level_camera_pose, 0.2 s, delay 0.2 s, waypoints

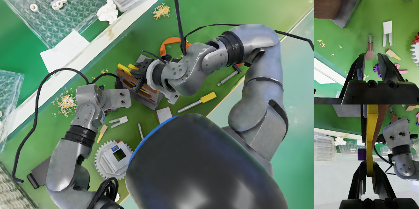R -55 551 190, -62 70 35, -50 -2 -86, 8. L -158 713 124, 0 100 0, 16 0 -99, 25. Camera 765, 0 98 19, 100 0 0
R486638298438570535450498414008 L461678281500600500516500401025

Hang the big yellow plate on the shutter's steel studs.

R486639297438570534450498413000 L461679281500600500517500401024
